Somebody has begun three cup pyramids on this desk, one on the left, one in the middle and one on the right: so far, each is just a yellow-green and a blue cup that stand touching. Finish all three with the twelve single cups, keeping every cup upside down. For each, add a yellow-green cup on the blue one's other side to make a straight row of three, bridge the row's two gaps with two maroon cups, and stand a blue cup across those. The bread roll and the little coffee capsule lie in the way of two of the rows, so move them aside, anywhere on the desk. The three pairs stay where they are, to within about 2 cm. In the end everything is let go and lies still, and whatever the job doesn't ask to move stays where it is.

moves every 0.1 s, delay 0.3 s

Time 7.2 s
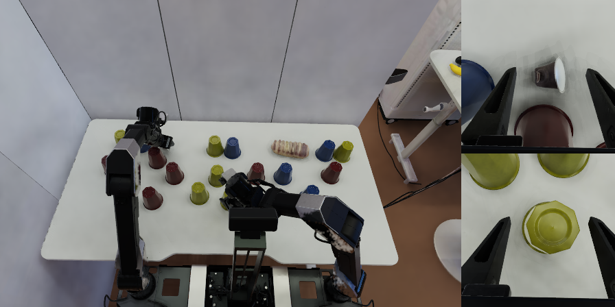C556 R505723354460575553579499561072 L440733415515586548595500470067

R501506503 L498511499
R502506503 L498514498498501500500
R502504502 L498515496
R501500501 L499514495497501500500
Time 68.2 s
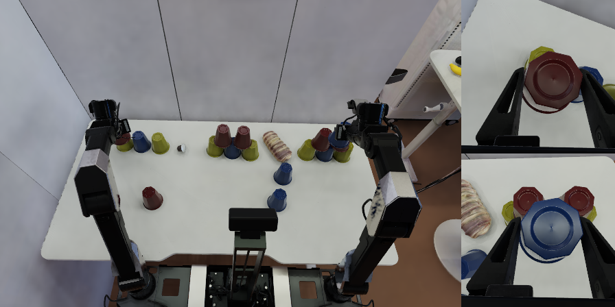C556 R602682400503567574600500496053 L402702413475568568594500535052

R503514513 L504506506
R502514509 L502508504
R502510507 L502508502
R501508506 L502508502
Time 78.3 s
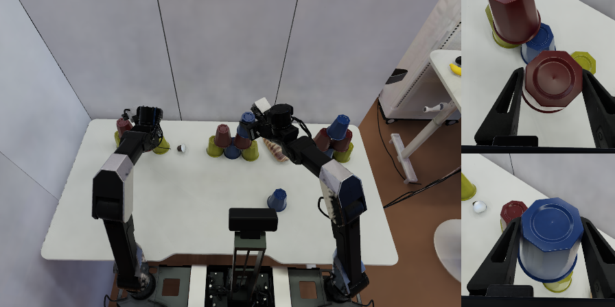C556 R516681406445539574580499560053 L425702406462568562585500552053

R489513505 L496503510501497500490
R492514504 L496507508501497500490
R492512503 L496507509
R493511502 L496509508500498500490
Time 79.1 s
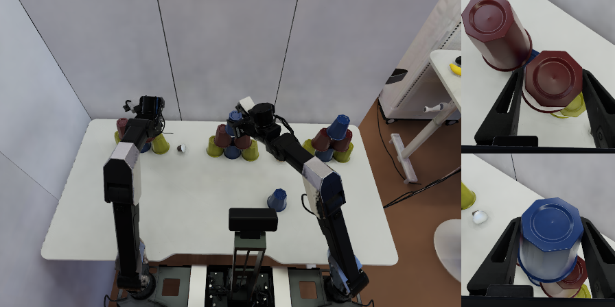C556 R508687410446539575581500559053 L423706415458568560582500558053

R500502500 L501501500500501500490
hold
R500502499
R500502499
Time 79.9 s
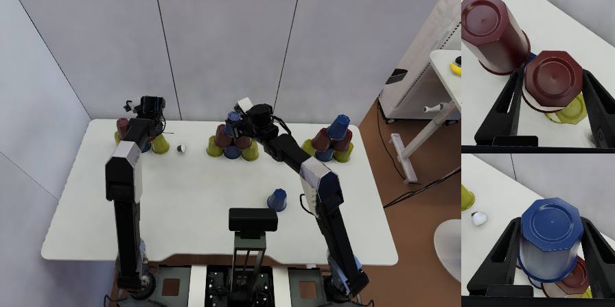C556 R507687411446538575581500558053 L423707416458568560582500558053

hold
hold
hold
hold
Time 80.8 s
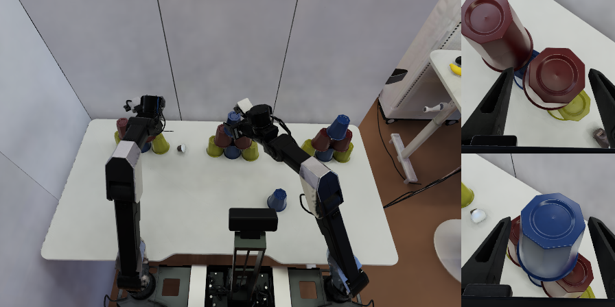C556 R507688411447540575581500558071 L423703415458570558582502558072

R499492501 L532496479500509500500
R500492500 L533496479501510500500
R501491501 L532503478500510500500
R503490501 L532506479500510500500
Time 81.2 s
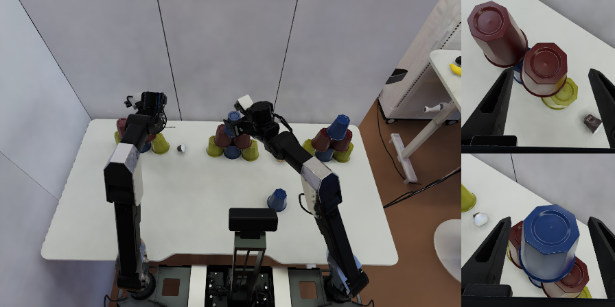C556 R507684411446539575581500558071 L430697412462568563585499552072

R505491502500501500500 L532506479500509500500
R507495501 L532506479500509500500
R509497502500502500500 L533505480500510500500
R510498501 L532505480501510500500
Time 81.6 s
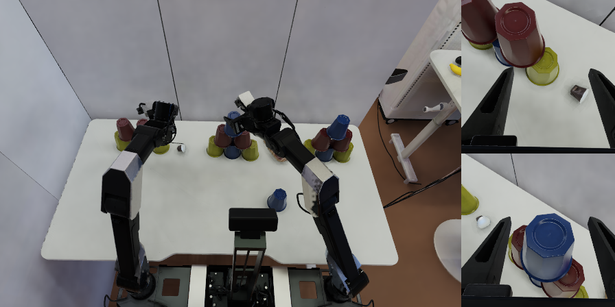C556 R508679410446539575581500558071 L442699404470567568591499540072

R511497501 L532505480501509500500
R512495500500501500500 L532506479500509500500
R512496500500502500500 L533506480500510500500
R511496500 L532505481501509500500
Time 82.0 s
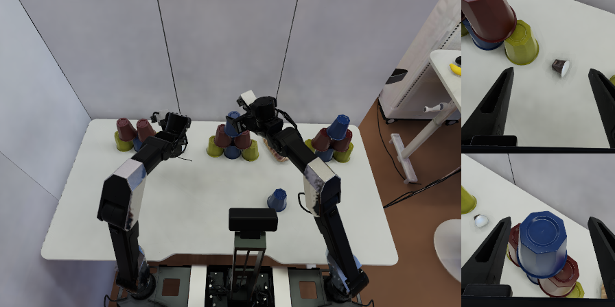C556 R511680410448540575582500557071 L456701396481567572596499527072

R511498500 L532505481501509500500
R512497501501502500500 L533506481501509500500
R512497501 L533506482501509500500
R511497500 L533505482500509500500
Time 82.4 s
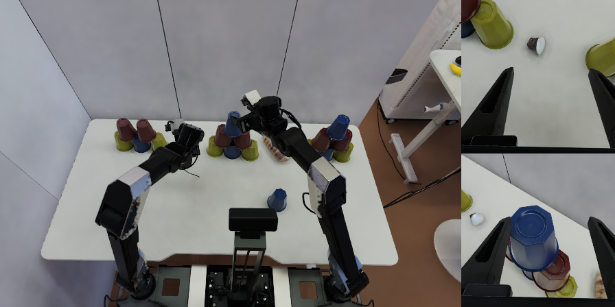C556 R514679410449540576583500556071 L468704389490566574599499514072

R512497500500502500500 L533505482500509500500
R512498500 L533505483501509500500
R511498500 L533506483501509500500
R511498500500502501500 L533507483501509500500
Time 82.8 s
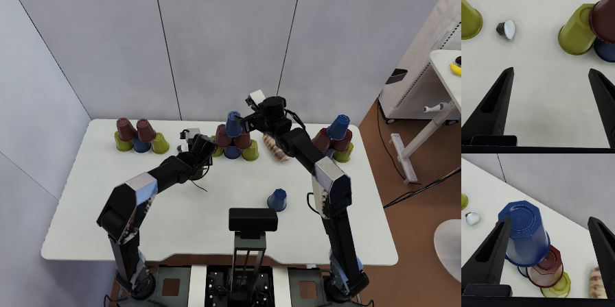C556 R518679410450540577584500554071 L480705384498566575600498504072

R512498500 L534507483501510501500
R512497500501502500500 L534509483500510501500
R512497501 L534509484500509501500
R511498500 L534508485500509501500
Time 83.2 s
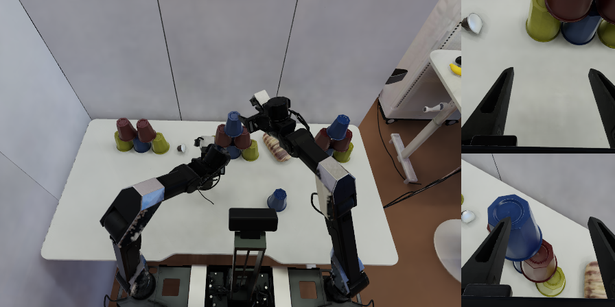C556 R521679410451540578585500553071 L492706377508564577600497491072

R511498501500502500500 L534507485500509501500
R511499500 L535506485501510500500
R511499500 L536505486501510499500
R512499501500502500500 L536506486501509500500
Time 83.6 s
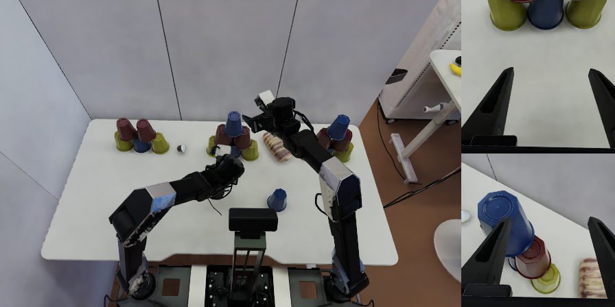C556 R524679410453540579586500552071 L505710371516564575598499479072

R512498501 L536506486501509500500
R511498501 L536506486501510500500
R511499500501502500500 L536505486500510500500
R512499500 L536506487500509500500
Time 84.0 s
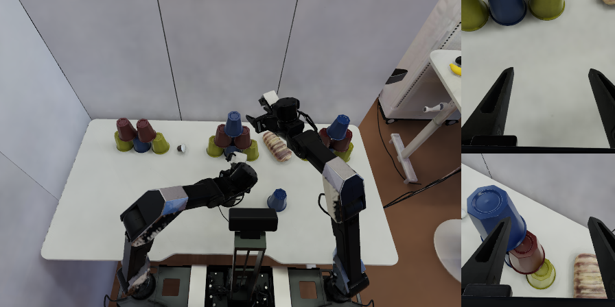C556 R528679410454540579587500550071 L518712366526563573595499467072

R511499500 L537506487501509500500
R512498500500502500500 L536507487501509500500
R511498500 L536506487501509500500
R510499500 L533505489500508500500
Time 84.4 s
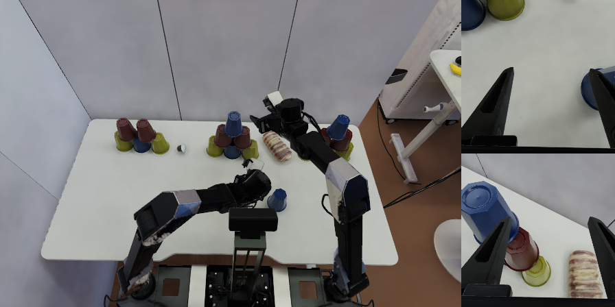C556 R531679410455540580587500549071 L531714362535563570590500456072

R508499501 L524504492500506500500
R507499501 L518503493500505500500
R506499501501501500500 L516503494500505499500
R505499501 L516503494501504499500
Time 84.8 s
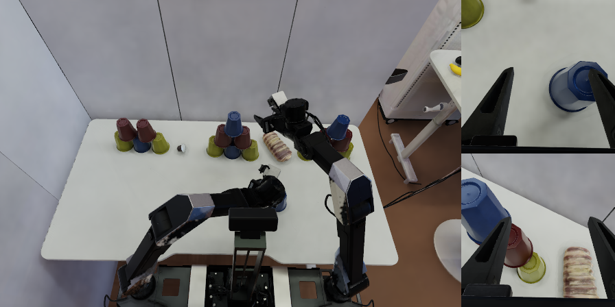C556 R535679410456540581588500548071 L543716358542562566584500446072

R505500500 L513503495501503500500
R504499500 L511502496
R504499500 L509501497500502500500
R503499500 L509502497500503500500
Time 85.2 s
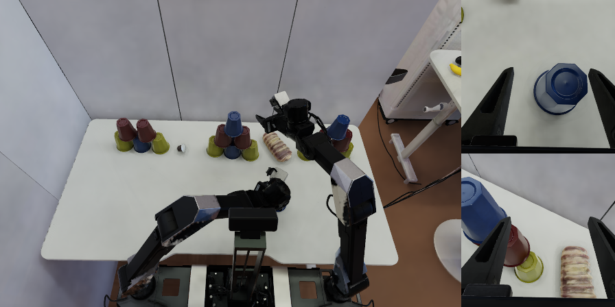C556 R536679410457539581588500547071 L548717356546562564581500442072

R503499501 L507502497
R502501501 L502502499
R500502501500501500500 L498501501500499500500
R500502500 L498500501
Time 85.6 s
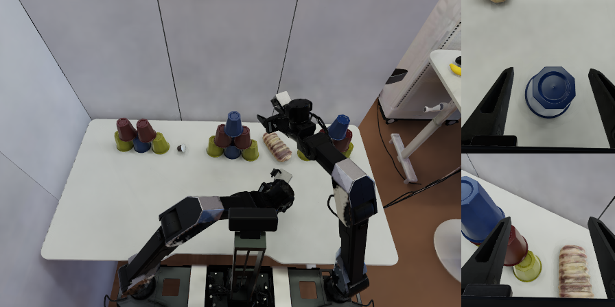C556 R537679410457539581588500547071 L551717355547562563580500440072

hold
hold
hold
hold
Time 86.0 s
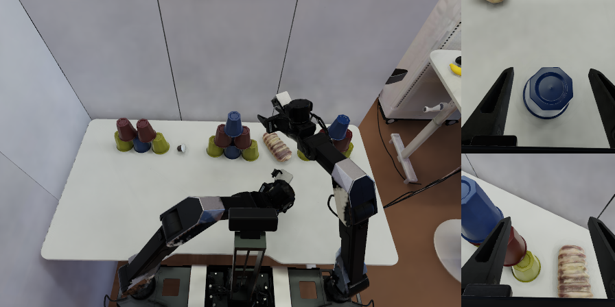C556 R537680410457539581589500547071 L551717355548561563580500440072

L499508500
L499515499
L499515499
L499514499
L500512499
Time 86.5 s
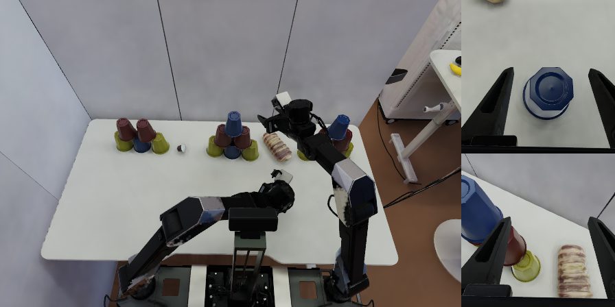C556 R537679410458539582589500546071 L551720355548561563580500440072

L499512499
L499512499
L500511499
L500510499
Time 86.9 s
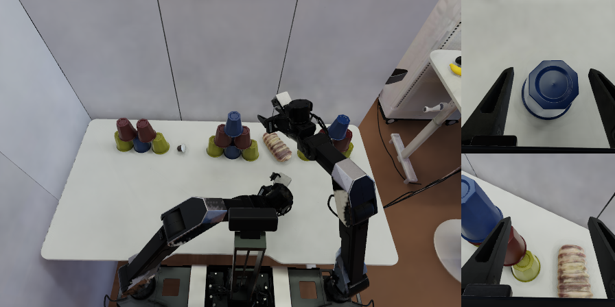C556 R537679410458539582589500546071 L551723355548561563580500440072

L500506499
L499502499
hold
hold
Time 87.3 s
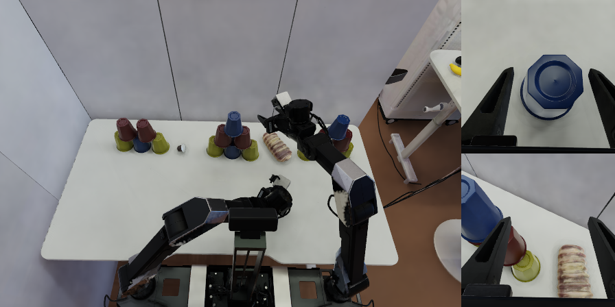C556 R537679410458539582589500546071 L551726355547561563580500440072

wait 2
L500500500500500500468
L500500500500500500468
L500500500500500500480
L500500500500500500488
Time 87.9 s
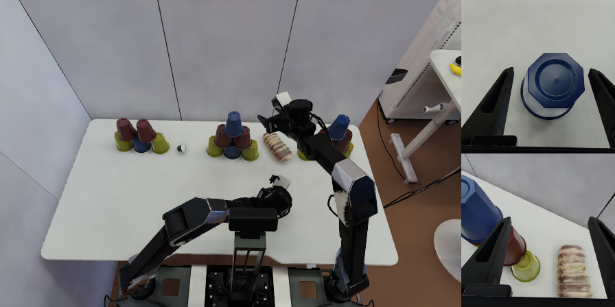C556 R537679410458539582589500546071 L551726355547561563580500440056

L500500500500500500488
L500500500500500500488
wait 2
L496486502
L493471503500499500490
L482472508500497500490
L476473514501496497490
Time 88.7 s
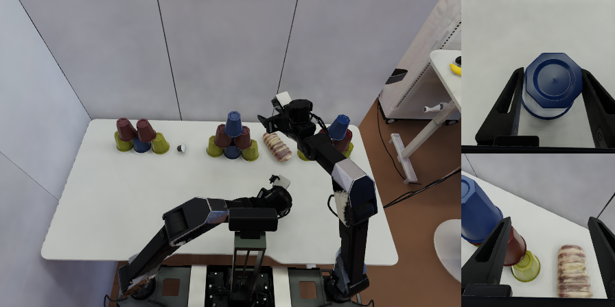C556 R537679410458539582589500546071 L550726355547562563580500440053

L468482518500495499490
L466489518500495500490
L467489516500496500490
L467489516500496500490
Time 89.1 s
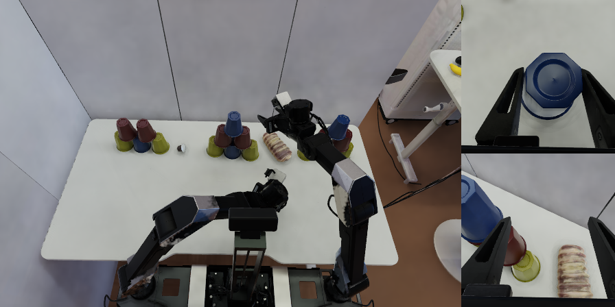C556 R537679410458539582589500546071 L541716359544562565583500445053

L466487517500496500490
L466488517500496500490
L467488516501496499490
L467488516501495500490
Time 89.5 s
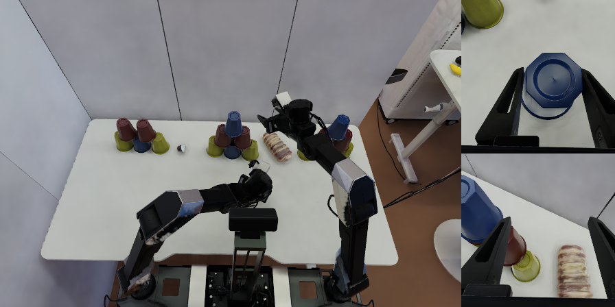C556 R537679410458539582589500546071 L530713364540562567586500448053

L467488516500495500490
L466488516500496500490
L466488516500496500490
L466489516500495500490
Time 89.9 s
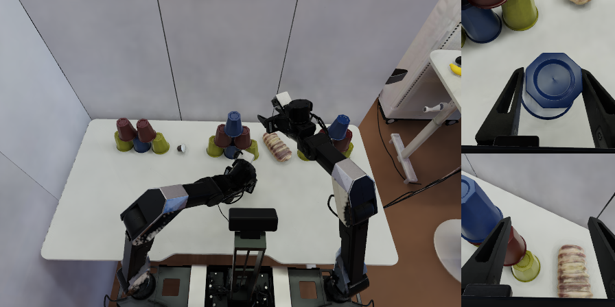C556 R537679410458539582589500546071 L518709370536562570589500454053

L466488516500495499490
L466489515500496500490
L466488516501496500490
L466488516501495500490
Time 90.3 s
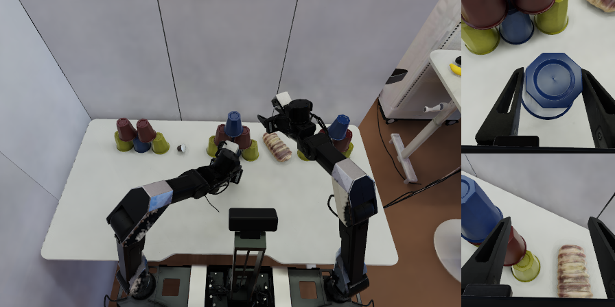C556 R537679410458539582589500546071 L504704376532562572591500459053

L466489516500495500490
L466488515500496500490
L466487516501495499490
L466485517502495499490
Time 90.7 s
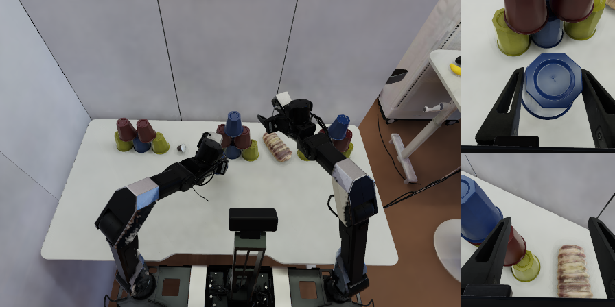C556 R537679410458539582589500546071 L493702381528563573593500464053

L467485517501496500490
L466486517501495500490
L466485517501495499490
L467486516501495499490
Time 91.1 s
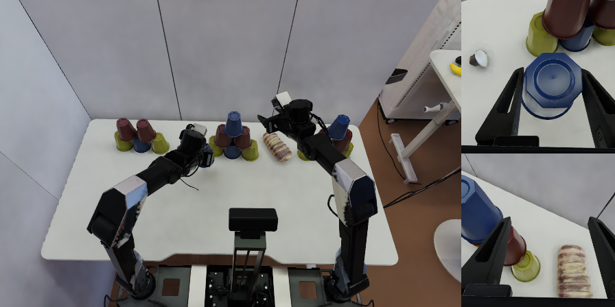C556 R537679410458539582589500546071 L480698387524563574595501469053

L466485516501495500490
L467486516501496500490
L466486517501495500490
L466487517501495500490
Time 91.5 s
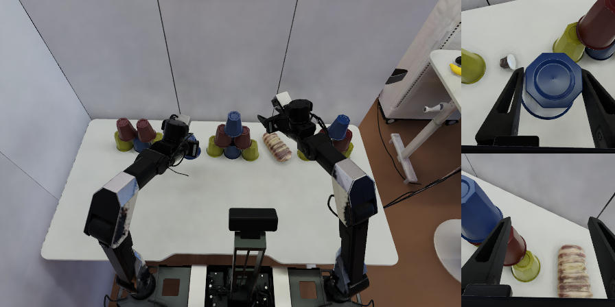C556 R537679410458539582589500546071 L468694392520563575597500475053

L467488517501495500490
L466489517501495500490
L466488517501496500490
L466488517501496500490
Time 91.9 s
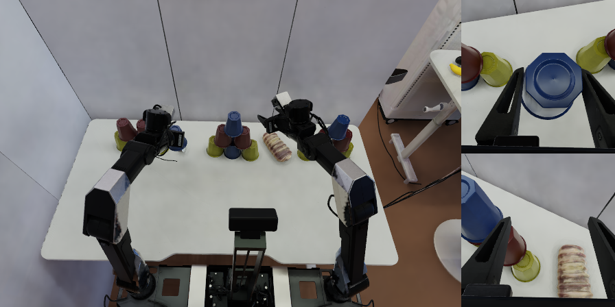C556 R537679410458539582589500546071 L455689398515562577598500481053

L466489517501495500490
L466490517500495500490
L465492517500495500490
L465494518501495500490
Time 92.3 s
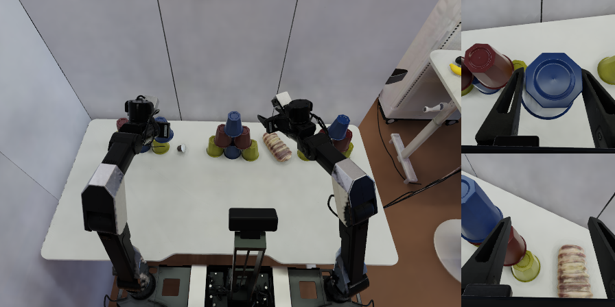C556 R537679410458539582589500546071 L443685404511562578599500486053

L464497517501496500490
L465498517501496500490
L466498516500495500490
L471498514500496500490
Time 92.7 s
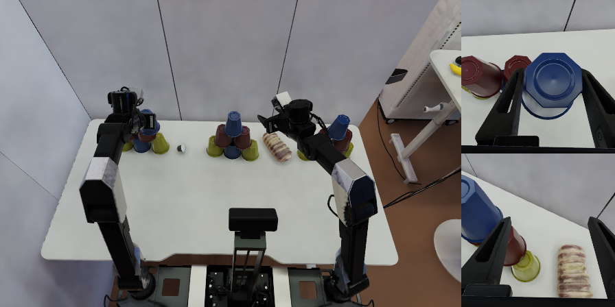C556 R537679410458539582589500546071 L429683411506562578600500493053

L477498512
L483503508501499501490
L488508506
L492509504
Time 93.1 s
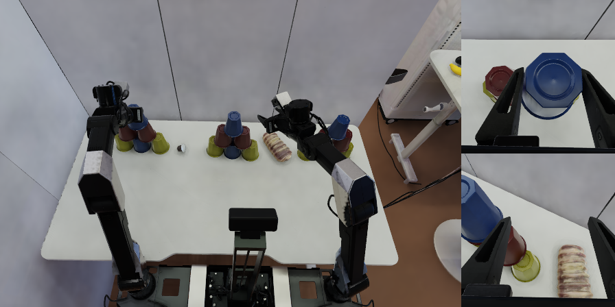C556 R537679410458539582589500546071 L419683415502562578600500497053

L494509503500499500490
L494506502
L494506502
L493506502
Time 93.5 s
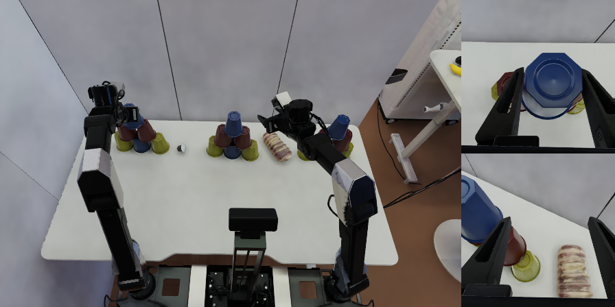C556 R537679410458539582589500546071 L416686417501562579600500498053

L495504502
L498501500
L500499499
hold
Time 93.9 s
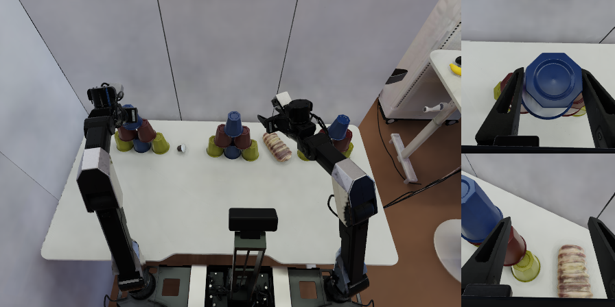C556 R537679410458539582589500546071 L415687418501561579600500499053

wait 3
L500500500500500500520
L500501500499500500520
L500500500500500500515
hold
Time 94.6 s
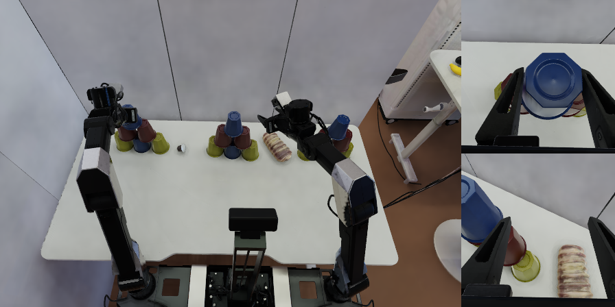C556 R537679410458539582589500546071 L415688418501561579600500499057

hold
hold
hold
L500487499
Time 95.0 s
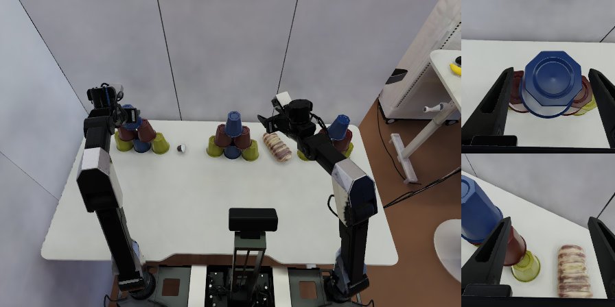C556 R537679410458539582589500546071 L415688417501562579600500499072

L500475498
L501470490
L503474480
L503487474
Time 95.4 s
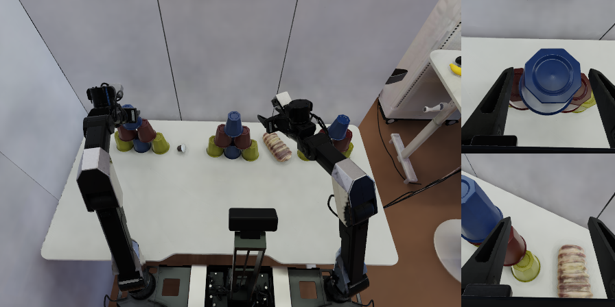C556 R537679410458539582589500546071 L415685416501563578600500499072

L503492475
L502498479
L501501483
L500501487
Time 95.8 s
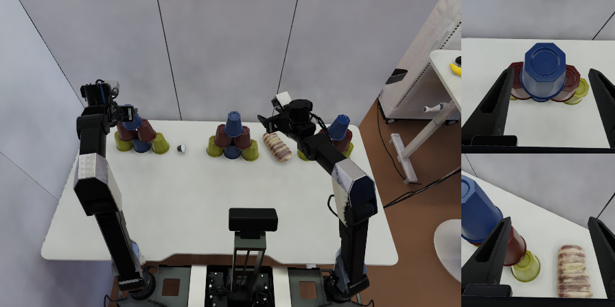C556 R537679410458539582589500546071 L416678408501562579600500499072

L500500489
L500499490
L500499491
L500499492
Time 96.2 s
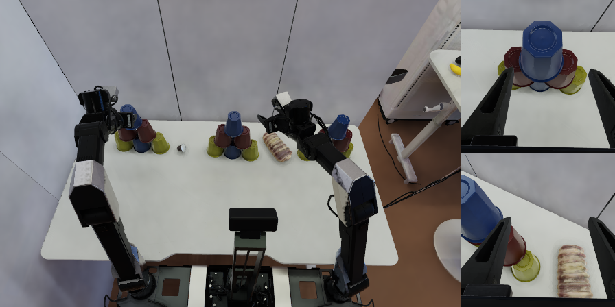C556 R537679410458539582589500546071 L417679404501562578600500499072

L500500493
L500500496
L500501498
hold
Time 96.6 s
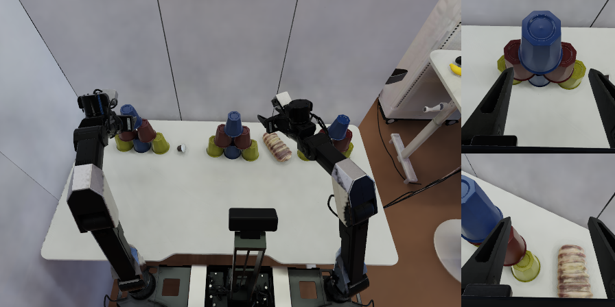C556 R537679410458539582589500546071 L417679401501562578600500499072

hold
hold
L500498499
hold
